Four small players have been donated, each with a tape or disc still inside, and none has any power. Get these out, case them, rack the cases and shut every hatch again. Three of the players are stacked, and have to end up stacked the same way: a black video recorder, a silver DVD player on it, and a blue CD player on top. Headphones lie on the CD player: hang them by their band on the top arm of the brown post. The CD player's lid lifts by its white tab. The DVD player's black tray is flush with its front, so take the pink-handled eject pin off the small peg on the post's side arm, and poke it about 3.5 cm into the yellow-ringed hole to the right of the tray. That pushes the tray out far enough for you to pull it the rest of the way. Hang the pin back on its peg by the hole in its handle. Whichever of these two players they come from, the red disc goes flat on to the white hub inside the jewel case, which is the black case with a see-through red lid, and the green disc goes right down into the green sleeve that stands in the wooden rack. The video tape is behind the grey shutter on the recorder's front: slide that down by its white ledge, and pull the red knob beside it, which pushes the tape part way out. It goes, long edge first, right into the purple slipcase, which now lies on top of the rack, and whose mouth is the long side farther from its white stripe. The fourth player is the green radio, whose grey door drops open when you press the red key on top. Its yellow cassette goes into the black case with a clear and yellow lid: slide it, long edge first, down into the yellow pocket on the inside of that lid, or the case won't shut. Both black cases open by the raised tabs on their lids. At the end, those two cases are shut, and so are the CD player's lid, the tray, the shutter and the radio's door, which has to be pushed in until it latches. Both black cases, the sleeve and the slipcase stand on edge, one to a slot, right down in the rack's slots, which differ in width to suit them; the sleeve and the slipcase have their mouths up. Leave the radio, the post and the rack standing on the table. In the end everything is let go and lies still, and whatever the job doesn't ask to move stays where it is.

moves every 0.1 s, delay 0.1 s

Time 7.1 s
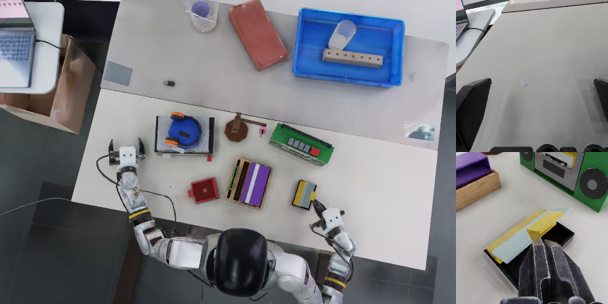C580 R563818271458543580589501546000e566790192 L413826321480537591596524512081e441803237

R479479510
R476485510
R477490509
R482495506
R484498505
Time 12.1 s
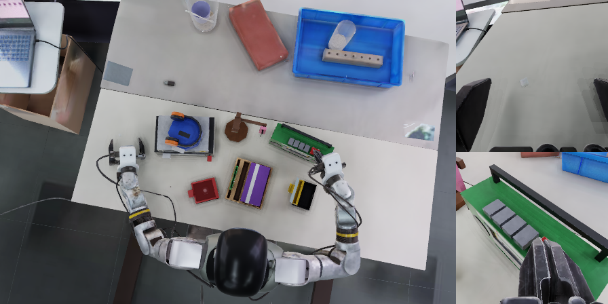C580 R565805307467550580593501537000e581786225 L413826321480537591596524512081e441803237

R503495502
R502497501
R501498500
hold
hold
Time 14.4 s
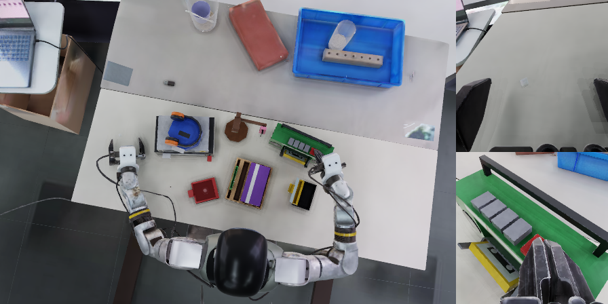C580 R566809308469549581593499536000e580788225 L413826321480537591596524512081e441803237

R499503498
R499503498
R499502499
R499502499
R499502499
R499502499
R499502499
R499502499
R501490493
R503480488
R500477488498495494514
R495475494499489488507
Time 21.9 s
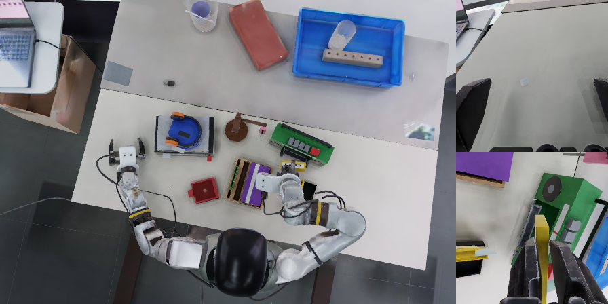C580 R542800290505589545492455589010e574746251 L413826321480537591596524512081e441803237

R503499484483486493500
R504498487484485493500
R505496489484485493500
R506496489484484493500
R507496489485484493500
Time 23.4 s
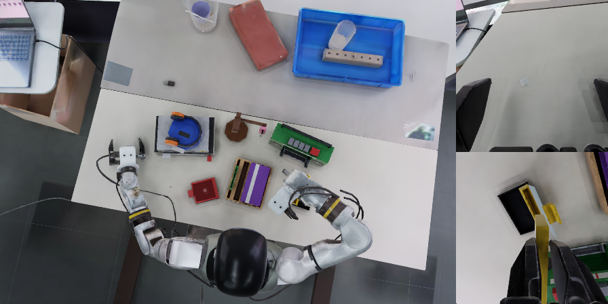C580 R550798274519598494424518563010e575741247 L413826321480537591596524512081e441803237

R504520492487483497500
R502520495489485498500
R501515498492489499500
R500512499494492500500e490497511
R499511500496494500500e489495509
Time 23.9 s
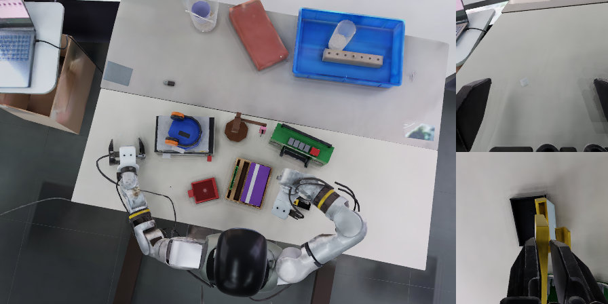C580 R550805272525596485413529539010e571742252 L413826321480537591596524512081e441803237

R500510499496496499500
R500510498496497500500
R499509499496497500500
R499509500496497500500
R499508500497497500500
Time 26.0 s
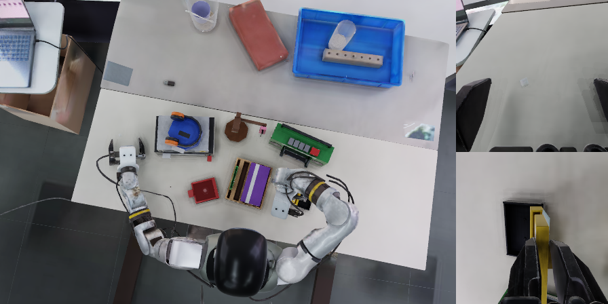C580 R550812271527594480410532529010e566742257 L413826321480537591596524512081e441803237

R501505502
R502505503
R503506502
R503505502e496499503
R502503502e496498502
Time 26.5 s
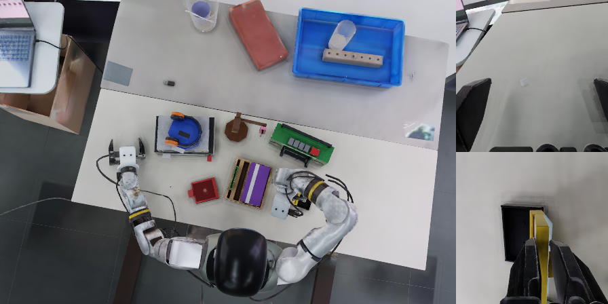C580 R550814271527594480410532529010e566743258 L413826321480537591596524512081e441803237

R502503502
R500500500500500500500
hold
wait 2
R498495501
R496490502
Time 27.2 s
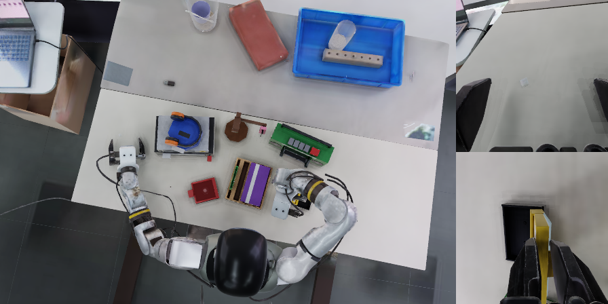C580 R550814271528594480410533529010e565742258 L413826321480537591596524512081e441803237

R494487502
R494486501
R496490501
R497495501
R499497501
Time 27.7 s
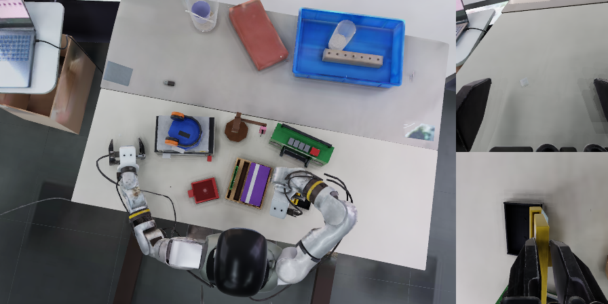C580 R548810271528594480410532528010e565740258 L413826321480537591596524512081e441803237

R499498501
R499498501
R499498501
R499498501
hold
hold
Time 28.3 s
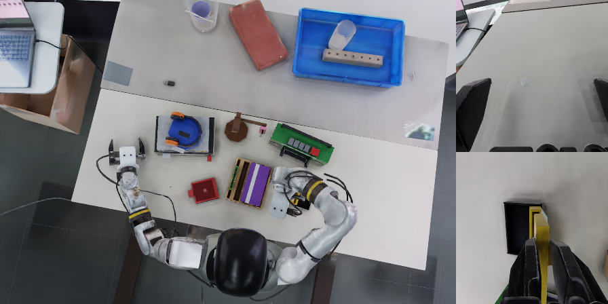C580 R548809271528594480410532528010e565739257 L413826321480537591596524512081e441803237

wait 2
R502499499504498498500
R504498498507496496500
R505499497506496497500
R505503500507497497500
R504505503509498498500
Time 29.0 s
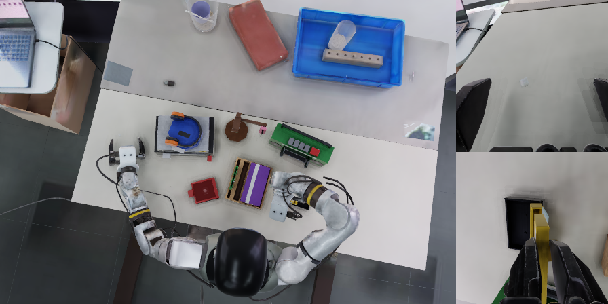C580 R548809271529595490409531529010e565738256 L413826321480537591596524512081e441803237

R503504503507498498500
R503503501504499498500
R503502500
R503502500
R503502500
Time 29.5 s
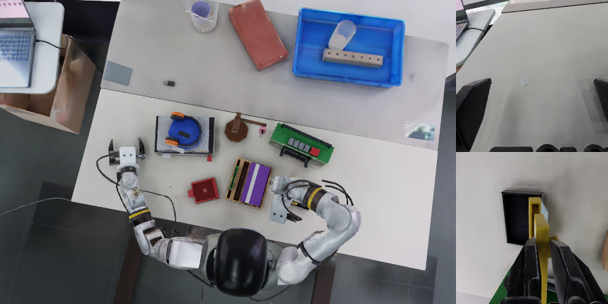C580 R548809272530595494409530530010e566738255 L413826321480537591596524512081e441803237

R503502499
R502501499
hold
hold
hold
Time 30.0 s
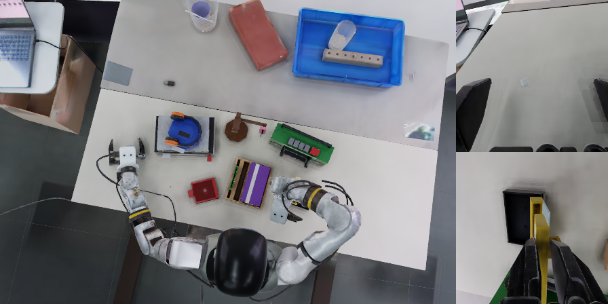C580 R549809272531595495410531529010e566738255 L413826321480537591596524512081e441803237

R500503500
R499506500499500500500
R499508500
R500508501
R501506502
R501506501
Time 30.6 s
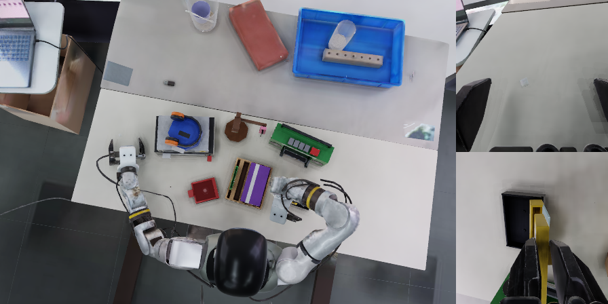C580 R549812272532595494410532529010e565739256 L413826321480537591596524512081e441803237

R502507500
R501505500
R500503500
hold
R499501497
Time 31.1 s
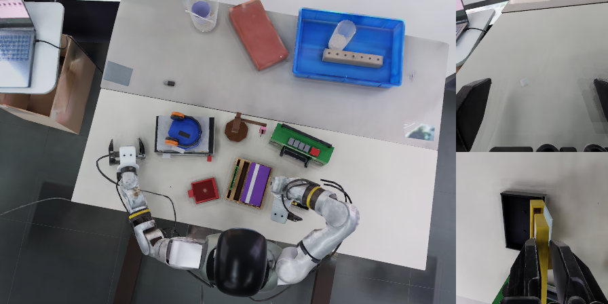C580 R550814272532595494410532529010e566740257 L413826321480537591596524512081e441803237

R498501495
R498501496
R498500498
R500501501497502502500
R501502502493504503500
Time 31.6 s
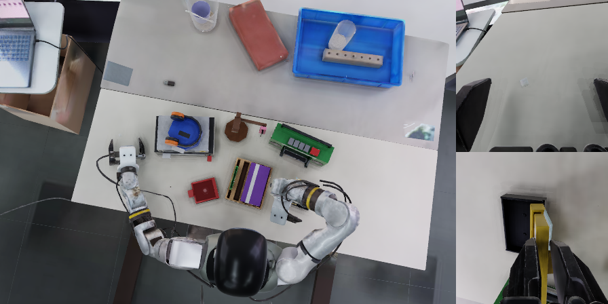C580 R550814271531595494410532529010e566740257 L413826321480537591596524512081e441803237

R501501502494503503500
R499500500496502502500
R498499499
R499499499
R498500498
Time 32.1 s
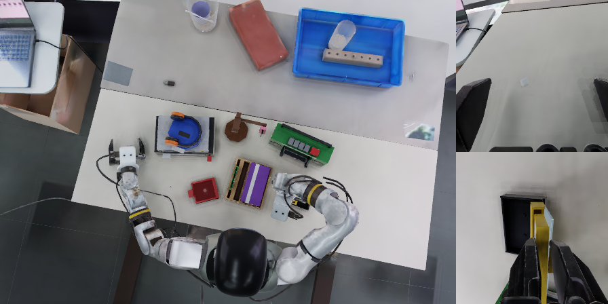C580 R550814272529595489410531530010e566741257 L413826321480537591596524512081e441803237

R498500498
hold
hold
hold
hold
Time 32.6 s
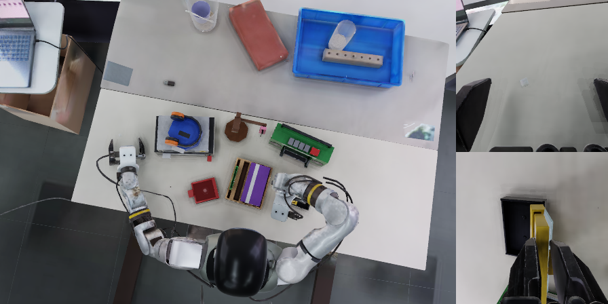C580 R550814271529595488410531530010e566741257 L413826321480537591596524512081e441803237

hold
R500500500500500500514
R500500501500500500508
hold
hold
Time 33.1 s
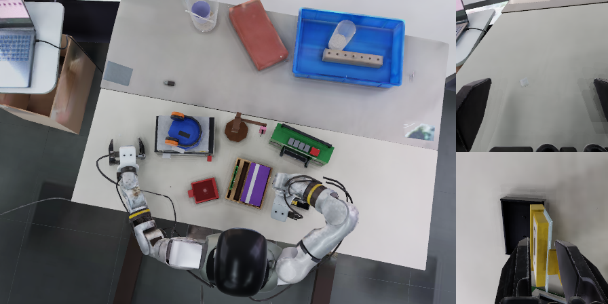C580 R550814272529595488410531530018e565740257 L413826321480537591596524512081e441803237

R497489502
R494478503
R492477506503508500500
R493483508505515499500
R494490511507521499500
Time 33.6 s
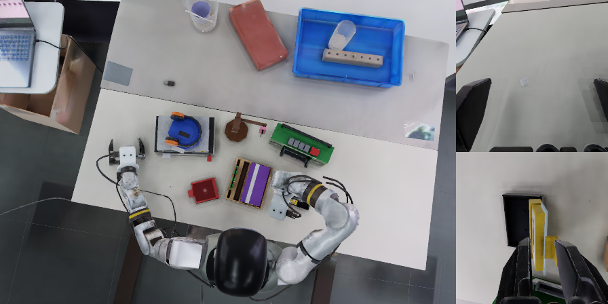C580 R547808274528595488414531540018e564738256 L413826321480537591596524512081e441803237

R495493513508522498500
R496495514508523498500
R496496515509523498500
R496497516509522499500
R497498517510522499500
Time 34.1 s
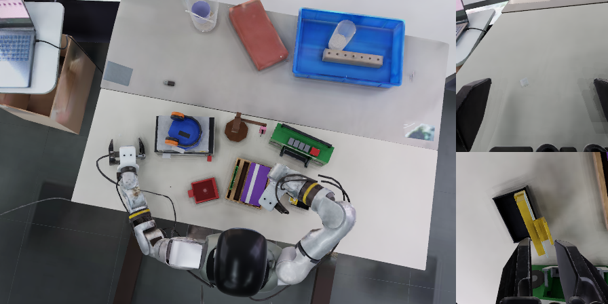C580 R545806278528595489430528566018e562736257 L413826321480537591596524512081e441803237

R498499518510522499500
R498499518510522499500
R498499518511522499495
R498500517511522500495
R500501516511522500495
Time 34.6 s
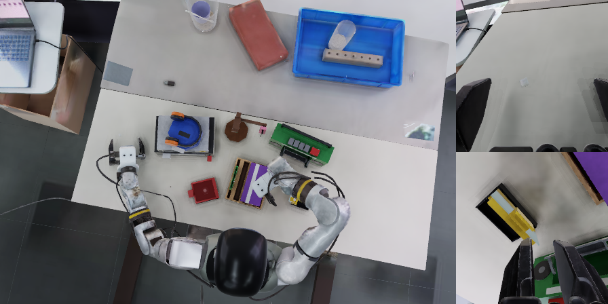C580 R544807285526596494457517589014e558736260 L413826321480537591596524512081e441803237

R500501516512522500500
R501501515512522500500
R501501515512521500500
R503501515513521500500
R503501515513521500500
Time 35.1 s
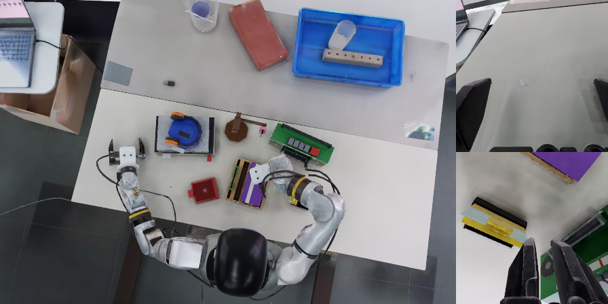C580 R543808289525597501484503599012e556738262 L413826321480537591596524512081e441803237

R504502514514521500495
R505503514514520500495
R506504513514520500500
R506504514515519501500
R507506513515519501495
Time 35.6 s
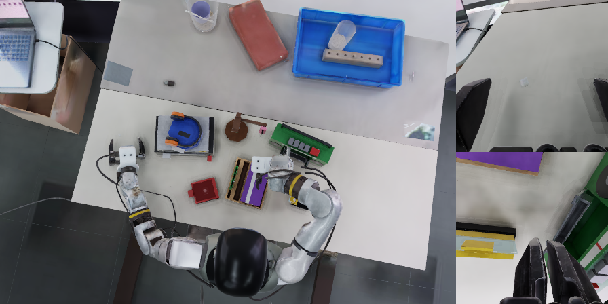C580 R545812294525596511514485598005e557743264 L413826321480537591596524512081e441803237

R508507514516519501495
R511511514516519501500e511525504
R511514514517518502500e513527502
R512519514517517502500
R509519514517514502500
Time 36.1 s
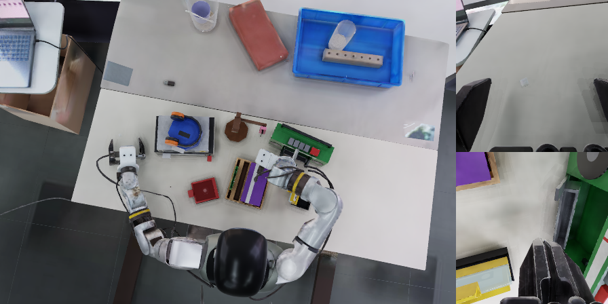C580 R549820298527593524540467585000e560753266 L413826321480537591596524512081e441803237

R508516512513511501500
R506512511511508500500
R504510510510506500500
R502511507508504500500
R501508507507503501500
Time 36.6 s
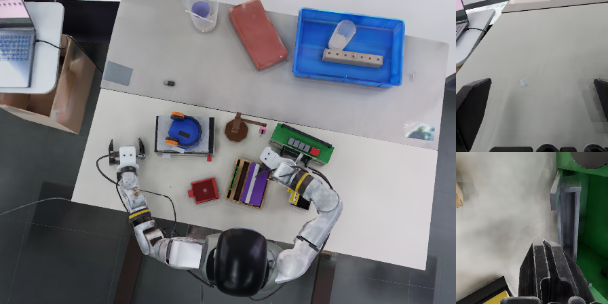C580 R552829300531590532551456574000e563762265 L413826321480537591596524512081e441803237

R501506506507503500500
R501505506506502500500
R502504505505502500500
R501504506505502500500
R502504506505502500500
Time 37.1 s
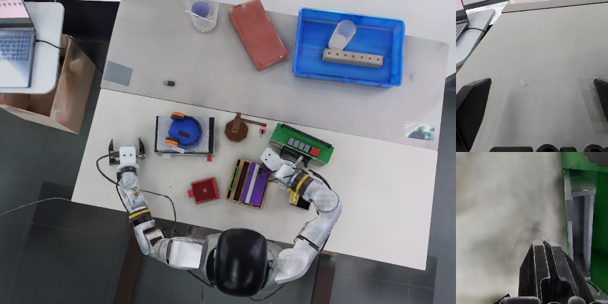C580 R552833300532588536553453570000e564765265 L413826321480537591596524512081e441803237

R501501505504501500500
R500499505503501500500
R500499503
R500499502
R500499502
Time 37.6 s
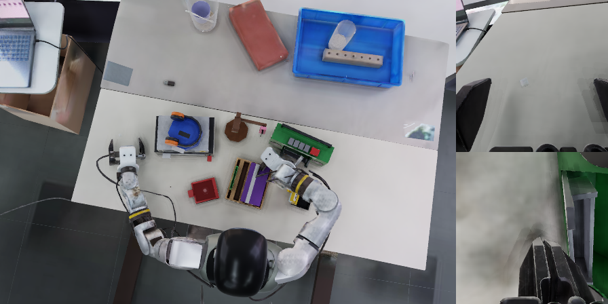C580 R553833301533587538555450568000e564766265 L413826321480537591596524512081e441803237

R500499502
R500499502
hold
R501495504501499501500
R503492507
R505485510
R506481513
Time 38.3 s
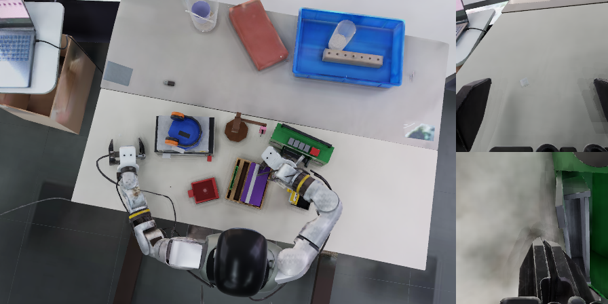C580 R552831303530588537556452568000e564765265 L413826321480537591596524512081e441803237

R508481513
R510482515
R509486512503500497500
R508492508503500497500
R506496504
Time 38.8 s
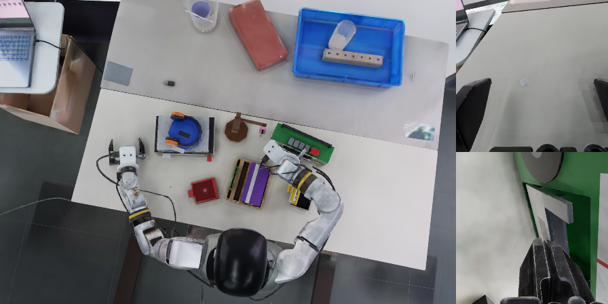C580 R553826306529588537556453568000e564761265 L413826321480537591596524512081e441803237

R506496504
R506496504
R506496504502500498500
R505496504
R503498502
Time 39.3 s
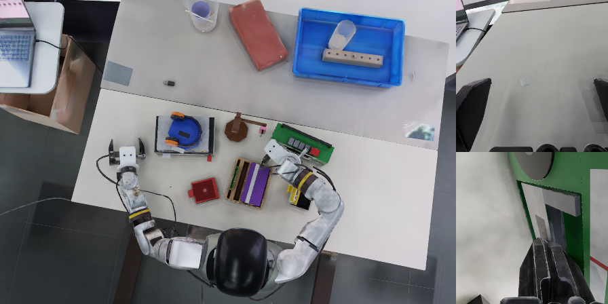C580 R555826307530587538555451568000e564761265 L413826321480537591596524512081e441803237

R501498502
R501499502
R495492492
R490486483
R486488478490499501500
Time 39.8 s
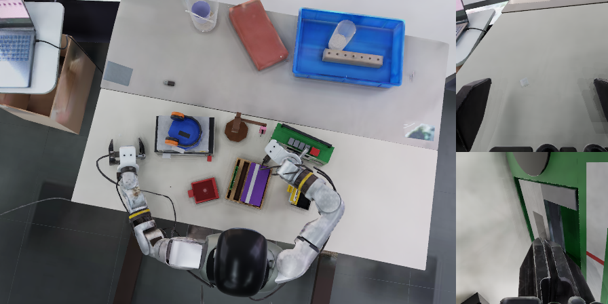C580 R556823306534585541554447566000e563760265 L413826321480537591596524512081e441803237

R483496476480497503500
R484503477474498502500
R492506476473500500500
R492506477474501499500
R496503477474502497500
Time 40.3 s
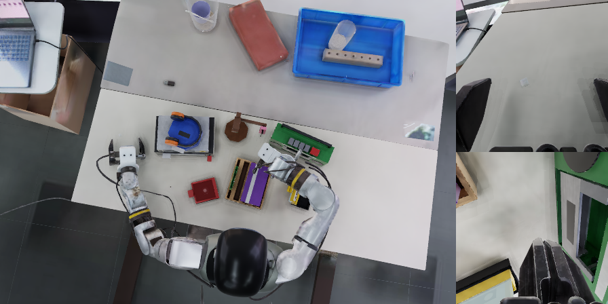C580 R549822297531594514551472581000e557756268 L413826321480537591596524512081e441803237

R496502477475503495500e469491509
R501500478478505494500
R503501482484505496500
R505501485487505496500
R504500487489503497500
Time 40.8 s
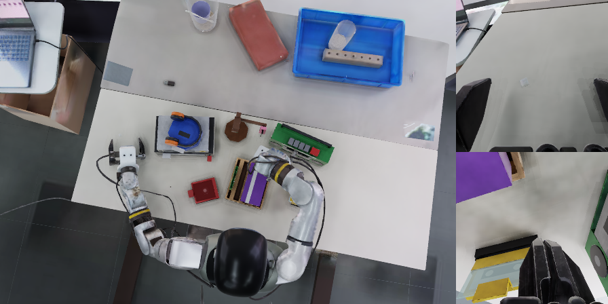C580 R548821290537592487553491584000e547753271 L413826321480537591596524512081e441803237

R504499488490503497500
R504499488491503497500
R503499488491503497500e487497501
R503500490492503497500e488497501
R501501492494503499500
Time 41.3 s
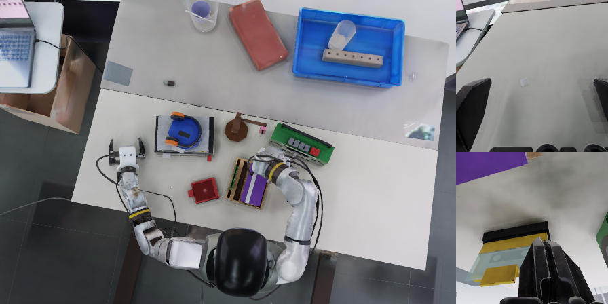C580 R549820287542588477553497585000e543753271 L413826321480537591596524512081e441803237

R501502492496503500500
R501501494497503501500
R500501495498502501500
R500501495
R500501496
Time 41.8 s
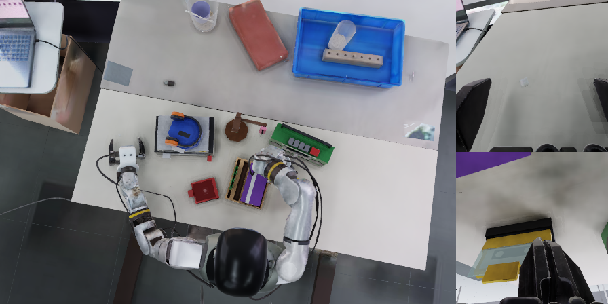C580 R549821286541587474555499584000e542752271 L413826321480537591596524512081e441803237

R500501497
hold
hold
hold
hold
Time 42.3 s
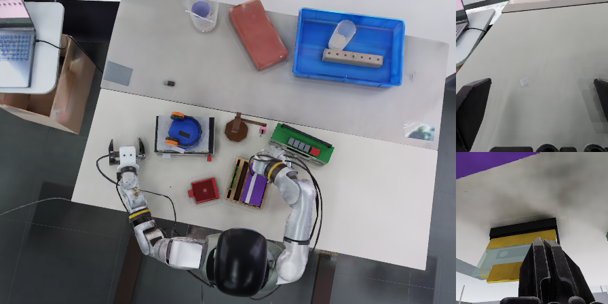C580 R549821285541587473555500583000e543752271 L413826321480537591596524512081e441803237

R507498497499500499500
R513495494
R521493491
R525493491
R527500489
R527506489
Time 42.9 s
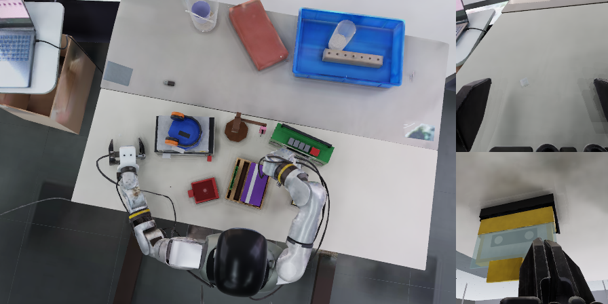C580 R558818281541587471557501582000e549749269 L413826321480537591596524512081e441803237

R517506494
R513510496
R512513498
R513514497
R509509500
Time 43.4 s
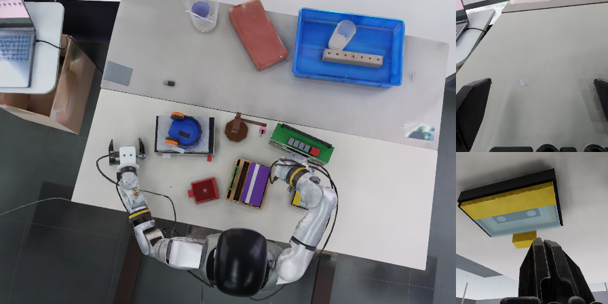C580 R565823278540587471557501582000e555750268 L413826321480537591596524512081e441803237

R505508501
R504509501
R504510501
R504509502
R503508502
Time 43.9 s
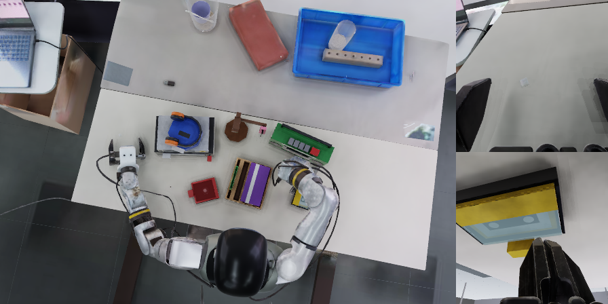C580 R567827277541587471557502582000e557753268 L413826321480537591596524512081e441803237

R503508502
R503508503
R502506503
R501503503
R501502503
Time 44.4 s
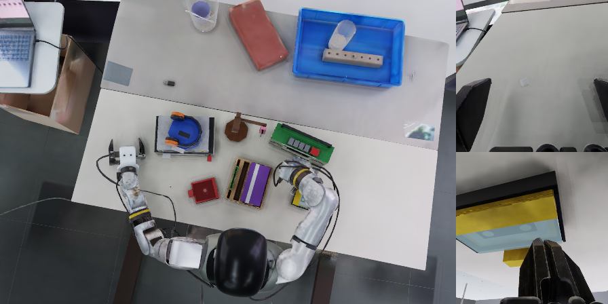C580 R568829277541587470557501582000e557755268 L413826321480537591596524512081e441803237

R501502503
R501502502
R500502502
R500502502
R500502502
R497491503
R495480505
R485474510506499502514
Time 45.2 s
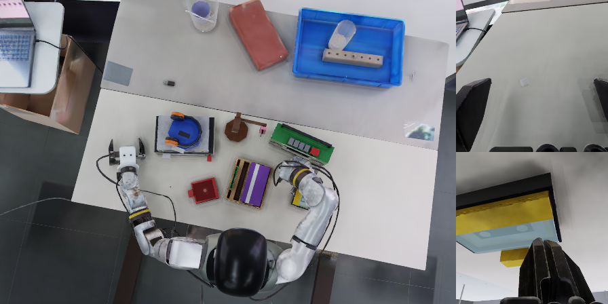C580 R567826279541587473555500583000e557753268 L413826321480537591596524512081e441803237

R478475514511499504507
R468481517515500507505
R462485519516499509500
R469490514512499507500
R468490515512498508500
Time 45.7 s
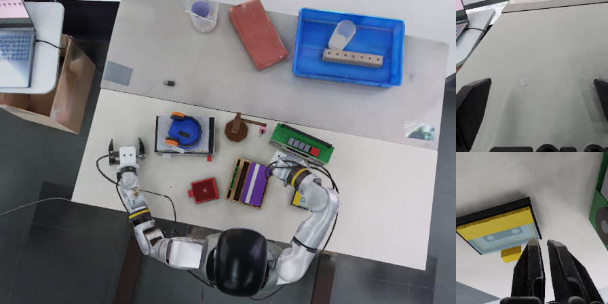C580 R557818287536593492554486583006e556747266 L413826321480537591596524512081e441803237

R465490518514498509500
R467491517512498508500
R465492518513498509508
R462493521515498510508
R465494517512498510500
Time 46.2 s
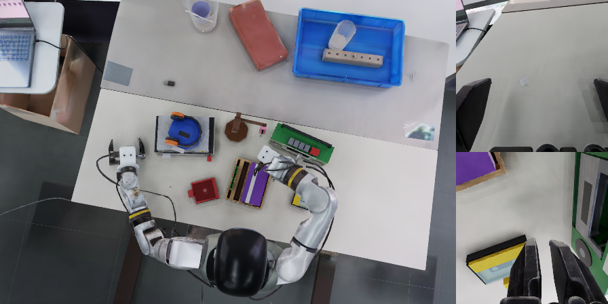C580 R545816295527596513553474581013e555747266 L413826321480537591596524512081e441803237

R464497517513499510505
R462499519515499512505
R468500514512499510500e503515504
R467500514513500511505e504519504
R464500516515501512500
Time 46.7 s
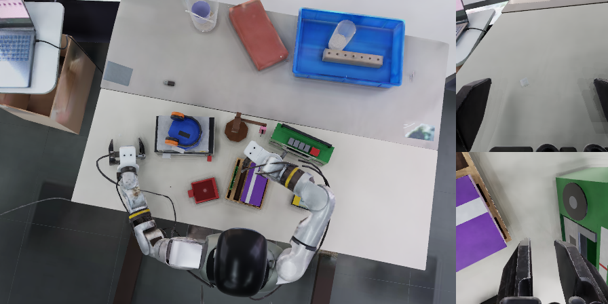C580 R534818301516594530556466576020e555750268 L413826321480537591596524512081e441803237

R462497519519504513506
R463497517519506514500
R469497513517509514506e503526502
R472495511516510514505e504529500
R477491511516512514506
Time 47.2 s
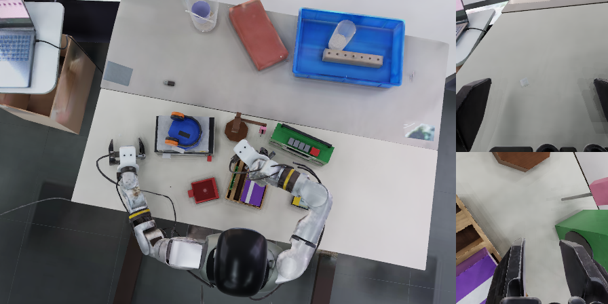C580 R522820309507584554572458556029e556761269 L413826321480537591596524512081e441803237

R480486512517513514500
R486488510514515514500
R488490508512515515500e502526496
R491489508511516515500e503528494
R494487510511516515500
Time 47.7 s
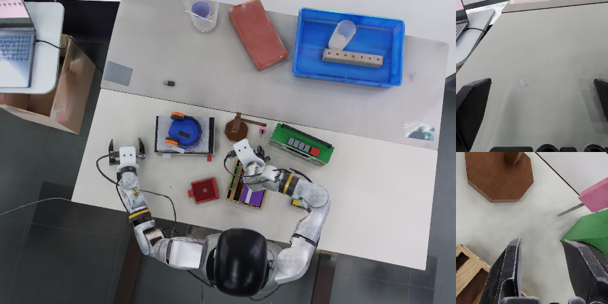C580 R520820311508577564587463533032e557771267 L413826321480537591596524512081e441803237

R497480514513517515500
R499482511512516515500
R499482509512516515500
R501482508512516515500e501520492
R503480509512516515500e500520491
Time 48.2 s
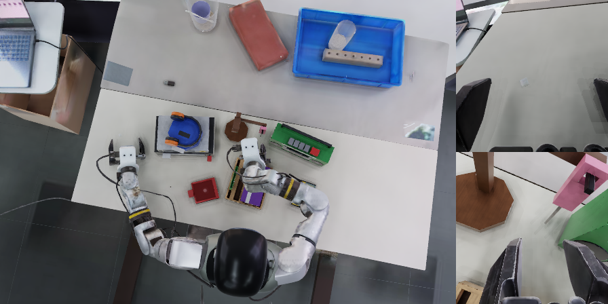C580 R522817315515568571597476503032e558779264 L413826321480537591596524512081e441803237

R502476512513515516500
R504472515514515516500
R504473515513515516500
R501479510510509512500
R498485506506504507500
